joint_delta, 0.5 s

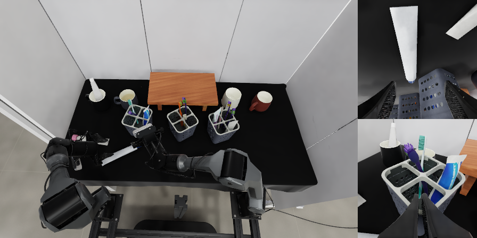R joints 72 116 -74 77 -43 -56, 289 152 141, 82 47 -32, 50 -87 1, 3. L joints 35 68 -35 -40 65 -59, 210 305 97, 34 -44 -83, 89 44 13, 64. Camera -95 10 883, 50 -2 -87, -1 -100 2

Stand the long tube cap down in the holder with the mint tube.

R499502498518509485499 L537568518471523561501
